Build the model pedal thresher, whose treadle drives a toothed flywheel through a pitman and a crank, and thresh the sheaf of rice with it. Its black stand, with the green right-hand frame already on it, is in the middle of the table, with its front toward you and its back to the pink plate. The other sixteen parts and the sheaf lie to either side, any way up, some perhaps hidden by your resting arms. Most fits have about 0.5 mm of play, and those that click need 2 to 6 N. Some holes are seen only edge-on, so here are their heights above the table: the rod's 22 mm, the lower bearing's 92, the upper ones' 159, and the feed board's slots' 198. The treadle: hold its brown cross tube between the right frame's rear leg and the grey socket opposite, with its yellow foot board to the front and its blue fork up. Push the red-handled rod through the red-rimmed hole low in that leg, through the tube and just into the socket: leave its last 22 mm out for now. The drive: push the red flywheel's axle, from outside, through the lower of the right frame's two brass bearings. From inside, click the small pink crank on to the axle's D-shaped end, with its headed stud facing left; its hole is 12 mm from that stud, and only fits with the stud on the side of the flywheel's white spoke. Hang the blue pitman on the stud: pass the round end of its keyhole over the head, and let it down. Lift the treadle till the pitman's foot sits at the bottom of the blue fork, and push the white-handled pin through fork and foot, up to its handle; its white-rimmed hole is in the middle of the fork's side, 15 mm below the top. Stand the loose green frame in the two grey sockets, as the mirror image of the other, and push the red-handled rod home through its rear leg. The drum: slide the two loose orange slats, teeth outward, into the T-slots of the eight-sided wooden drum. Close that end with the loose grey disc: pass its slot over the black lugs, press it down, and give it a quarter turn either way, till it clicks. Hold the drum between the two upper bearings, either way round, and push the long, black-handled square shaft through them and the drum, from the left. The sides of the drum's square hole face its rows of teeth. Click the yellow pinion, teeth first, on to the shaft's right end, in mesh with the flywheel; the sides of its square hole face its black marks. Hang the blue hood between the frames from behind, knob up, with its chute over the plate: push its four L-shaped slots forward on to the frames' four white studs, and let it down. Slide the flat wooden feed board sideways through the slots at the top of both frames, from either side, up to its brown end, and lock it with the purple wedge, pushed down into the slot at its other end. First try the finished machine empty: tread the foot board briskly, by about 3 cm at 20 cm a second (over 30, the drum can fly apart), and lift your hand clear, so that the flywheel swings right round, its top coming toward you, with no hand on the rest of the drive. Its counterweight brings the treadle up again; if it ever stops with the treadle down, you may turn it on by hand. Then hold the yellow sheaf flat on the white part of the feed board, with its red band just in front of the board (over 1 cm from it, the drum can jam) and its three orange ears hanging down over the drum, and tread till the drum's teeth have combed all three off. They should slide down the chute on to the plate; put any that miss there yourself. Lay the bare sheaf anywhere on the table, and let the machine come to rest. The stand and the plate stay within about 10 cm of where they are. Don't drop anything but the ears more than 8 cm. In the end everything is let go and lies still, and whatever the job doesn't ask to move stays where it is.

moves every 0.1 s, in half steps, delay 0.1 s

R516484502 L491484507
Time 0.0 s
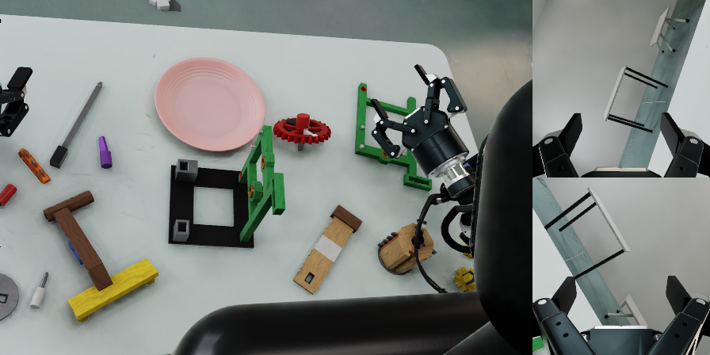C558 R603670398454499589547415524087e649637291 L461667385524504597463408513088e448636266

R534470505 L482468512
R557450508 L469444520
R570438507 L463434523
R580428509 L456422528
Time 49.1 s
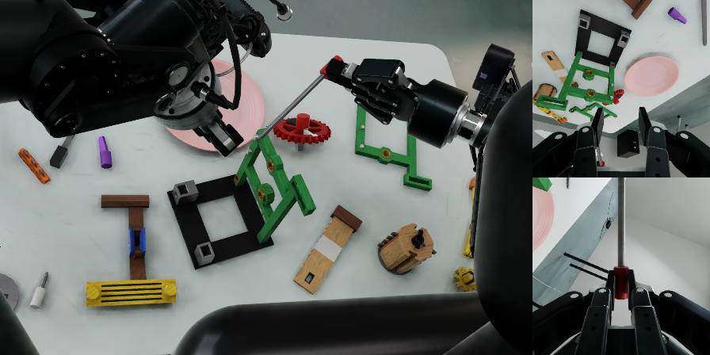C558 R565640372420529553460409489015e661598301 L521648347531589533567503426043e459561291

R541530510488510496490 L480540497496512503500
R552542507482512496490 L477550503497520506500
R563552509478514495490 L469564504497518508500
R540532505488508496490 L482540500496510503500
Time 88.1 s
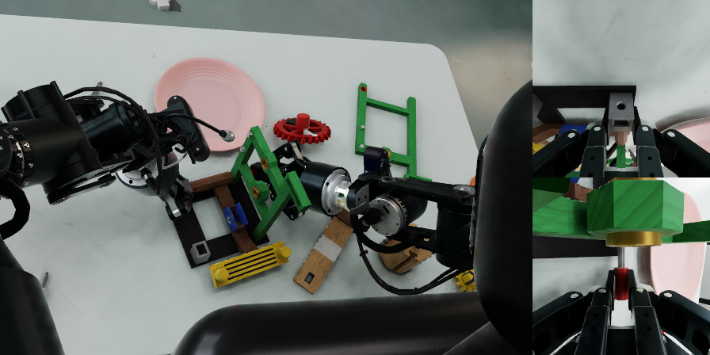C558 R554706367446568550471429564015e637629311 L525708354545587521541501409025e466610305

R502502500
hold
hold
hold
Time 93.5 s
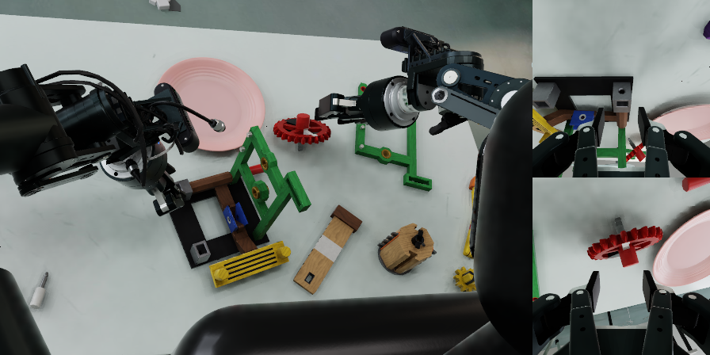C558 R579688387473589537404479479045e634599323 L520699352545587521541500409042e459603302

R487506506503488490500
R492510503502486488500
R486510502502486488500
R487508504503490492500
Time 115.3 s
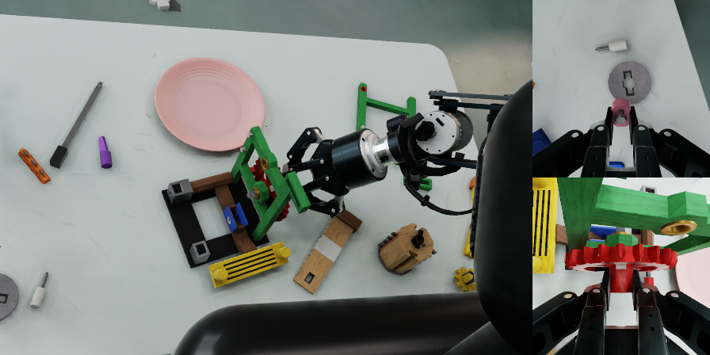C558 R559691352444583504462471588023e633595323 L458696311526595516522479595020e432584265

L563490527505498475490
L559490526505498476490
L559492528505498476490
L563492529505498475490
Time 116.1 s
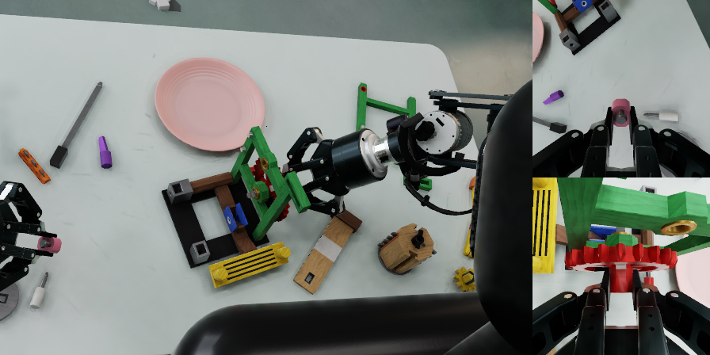C558 R559691352444583504462471588023e633595323 L484691323557579524507466594020e434590273

L567496527503496476490
L569498526503496476490
L571498528503496474490
L543500514502498484490
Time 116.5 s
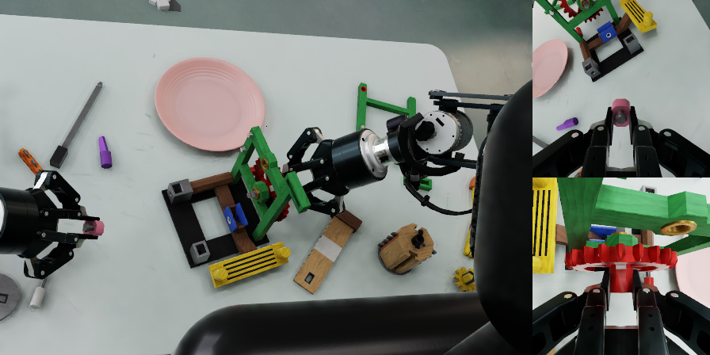C558 R559691352444583504462471588023e633595323 L497690329569566529497462592020e436596278

L543502514502496486490
L560500522503494480490
L576498522502496474490
L547500512500498484490
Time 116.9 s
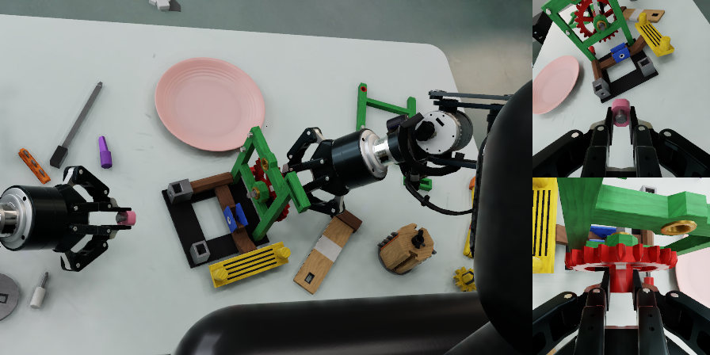C558 R559691352444583504462471588023e633595323 L508690334576556533489461591020e439602282

L545502512500496486490
L560498520501492480490
L576498518502492474490e523556511
L549500509500496484490e514540504
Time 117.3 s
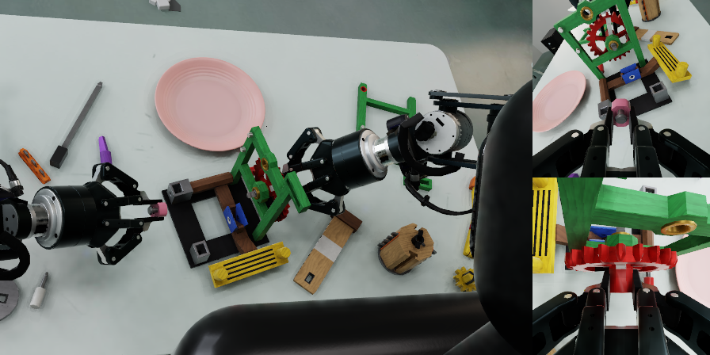C558 R559691352444583504462471588023e633595323 L519689338581545537480462590020e442609285

L547502508500496484490
L560498516501492480490
L575498514499492478490
L550500507498496486490
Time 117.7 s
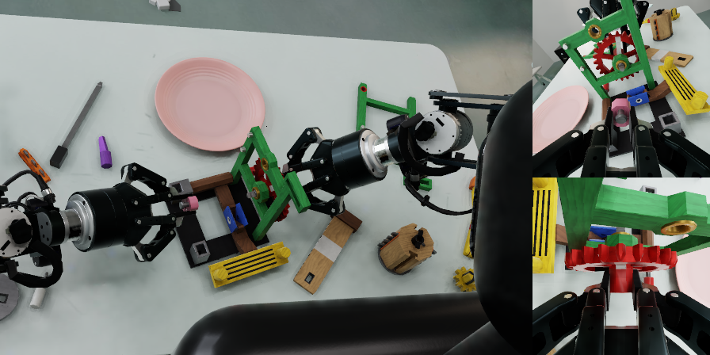C558 R559691352444583504462471588023e633595323 L530689341584535541471465589020e446617286

L540498503500496488490
L539496507500494486490
L544496504498496486490
L534500505499496490490
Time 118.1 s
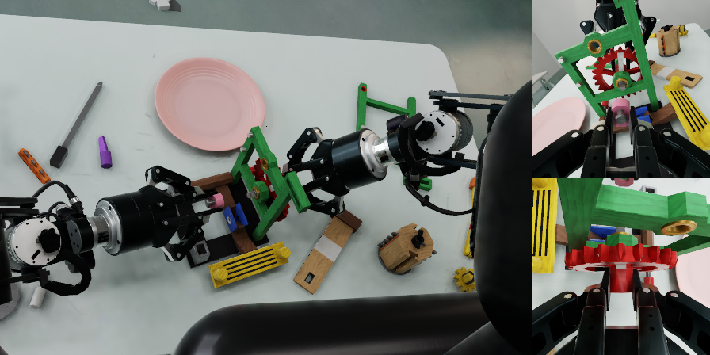C558 R559691352444583504462471588023e633595323 L537688342585528544465468588020e450622288

L522498503499498494490
L518500502
L518500504
L520498505500500498490
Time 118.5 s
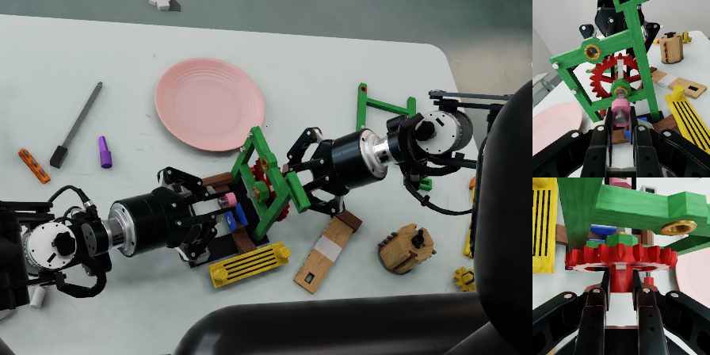C558 R559691352444583504462471588023e633595323 L541688342586526545464469588020e453624289

L517496506
L515498506
L515498506500498498490
L511498506
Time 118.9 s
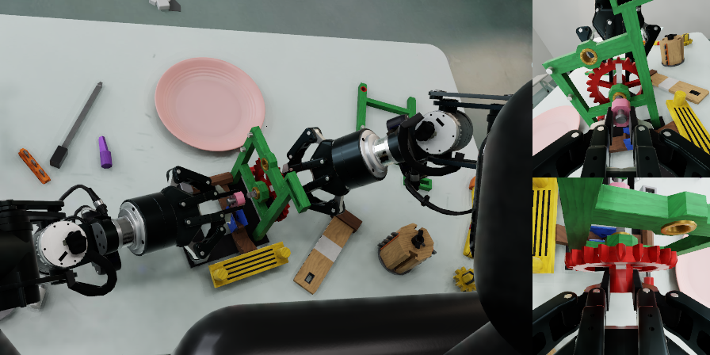C558 R559691352444583504462471588023e633595323 L544688344586525545463469588020e454625290

L506500503
L502500500
hold
hold
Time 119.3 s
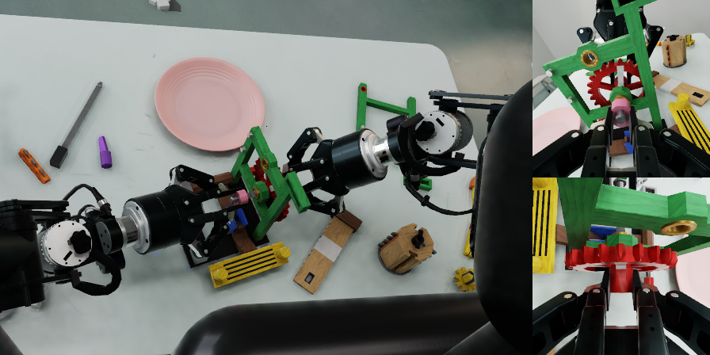C558 R559691352444583504462471588023e633595323 L545688344586525545462469587020e455626290

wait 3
L506502503
L509502505500502498490
L509502505
L510502503
L508500503
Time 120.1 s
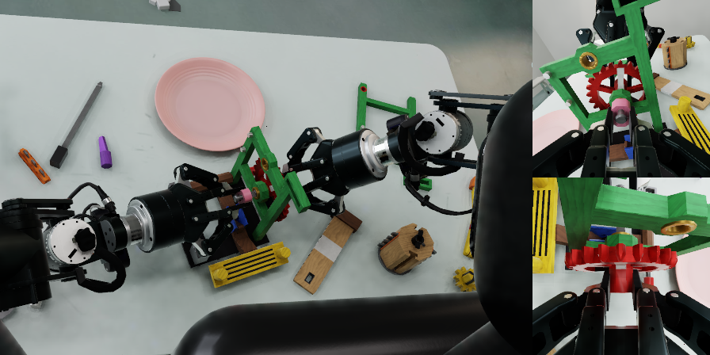C558 R559691352444583504462471588023e634595323 L546688345586524545463470588020e457627290

L508500503
L506500503
L506498503
L504498501
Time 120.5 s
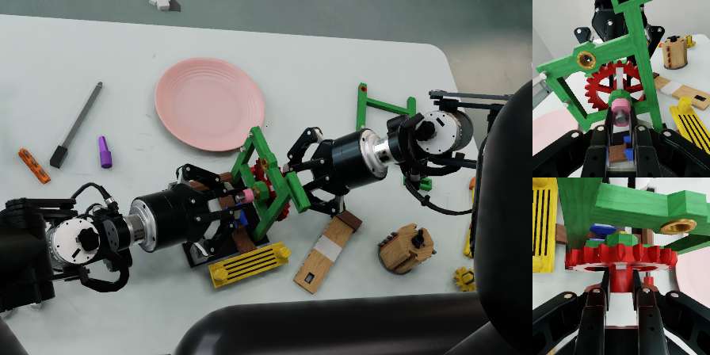C558 R559691352445583504462471588023e634595323 L547688345586524545463470588020e457627291

L504496501
L504496501
L504496501
L504496501
L504498499
L502498498
L502496498
L502498498
L502498500
hold
L506498501
L510498503
L512498504
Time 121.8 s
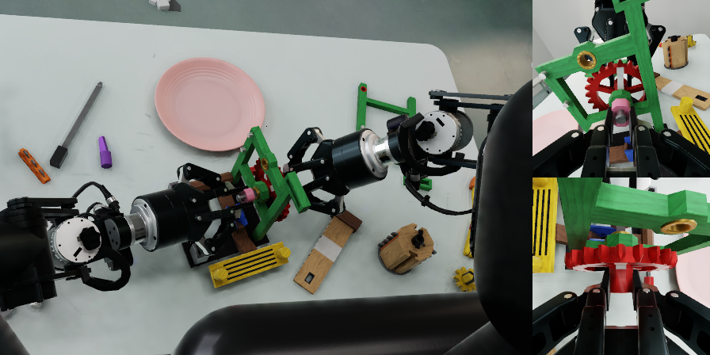C558 R559691352445583504462471588023e633595323 L547689346586524545463470588020e458627291

L512498504
R498500502 L510498503
R496500501 L509498505
L506498503
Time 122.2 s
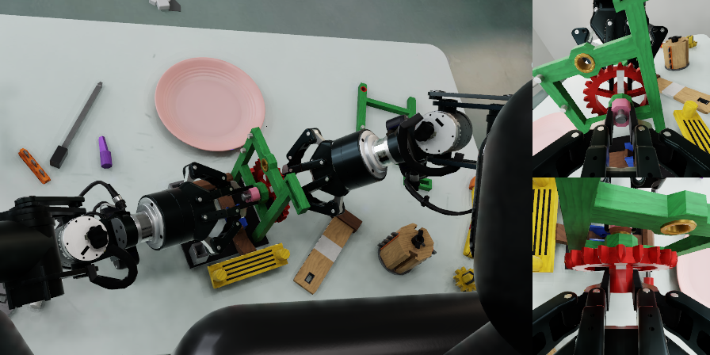C558 R559691352445583504462471588023e633595323 L549689346586524545463470588020e459628292

L504498501
R496500499 L504498501
R496500499 L504498501
R496498497 L504498501
R496498497 L504498499
R496498497 L504498499
R496500497 L504498499
R496500497 L504498499
R496498497 L504498499
R496498497 L504498499
R496498497 L504498499
R496498497 L504498499
R498500498 L504498499500500500518
R502500498 L504498499500500500518
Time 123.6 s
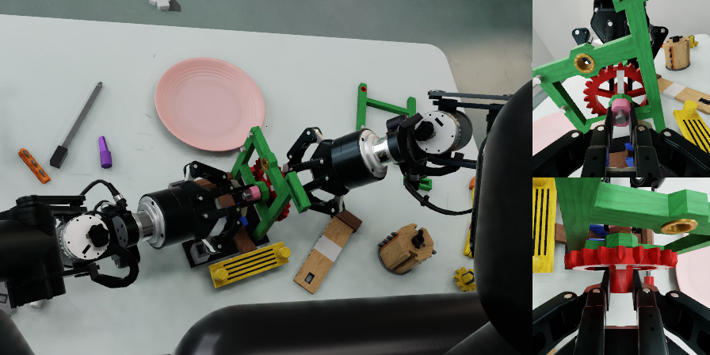C558 R559691352445583504462471588023e633595323 L550688346586524545463470588023e459627292

R500500500500500500518 L483494490500500500514
R502500500500500500518 L454496484
R504502501500500500514 L463500489
R514488502 L467502489
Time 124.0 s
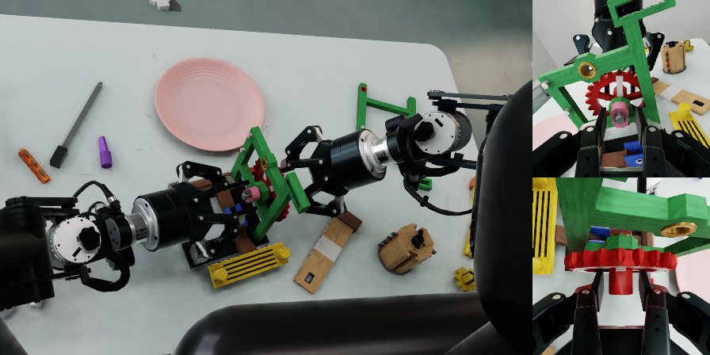C558 R558691352444583504462470588040e634594323 L546686344586523545463469588036e456626290

R524478501 L468500486
R526474503 L463502487
R518486504 L477504491
R516490504 L486506496
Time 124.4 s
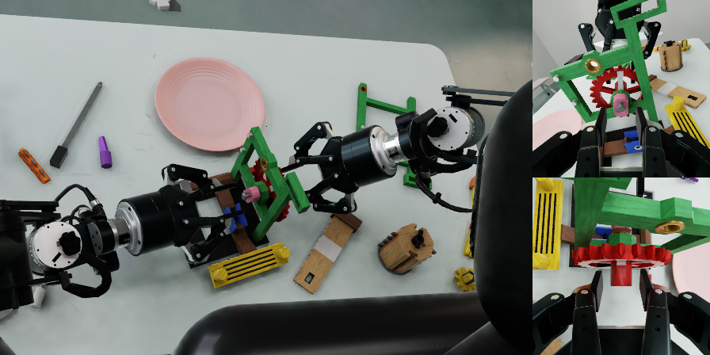C558 R561686352444583504462470588040e636592322 L542685342587523545463469588036e452624289

R516488500 L492506499
R516488502e504480497 L492506499
R516490502e501480496 L492506499
R516488504 L494506499
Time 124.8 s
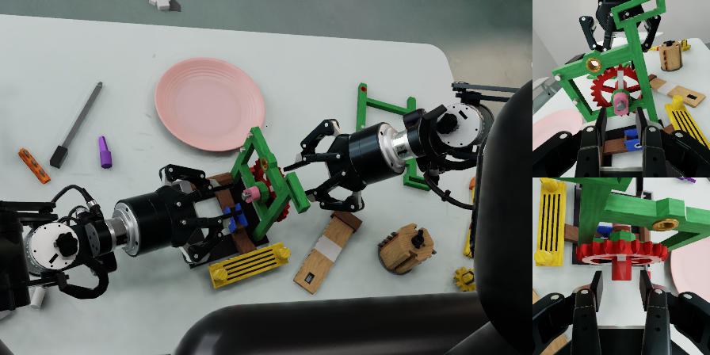C558 R563684351444583503462471588040e637589321 L541685342586523545463469588037e452624288

R516488504 L496506499
R514492504 L498504500
R510498501
R506500501
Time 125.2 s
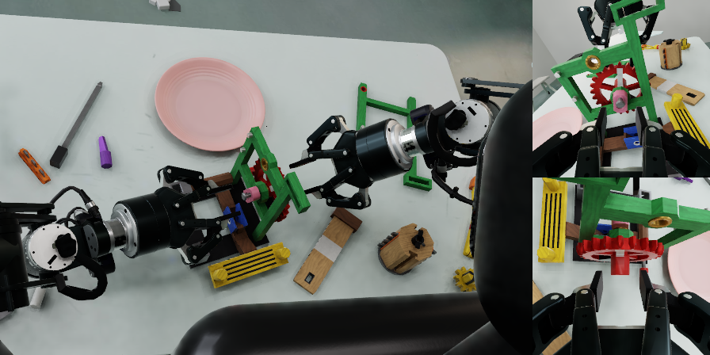C558 R564682351444583504462470588040e638588321 L541685342586524545463470588037e452624288

R506502501
R508502503
R508502503
R506502503
R504502503
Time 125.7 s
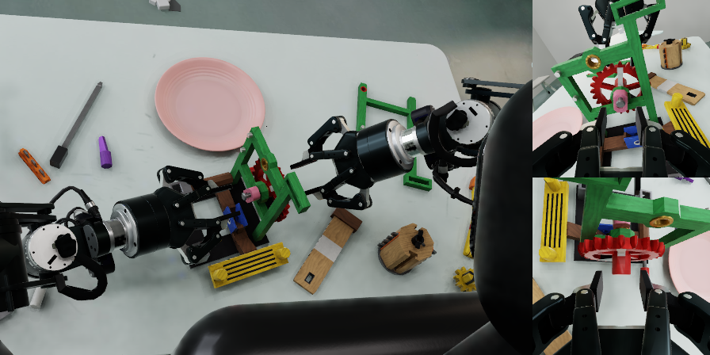C558 R564682351444583504462470588040e638587320 L541686342586524545463470588037e452624288

R504502503
hold
hold
hold
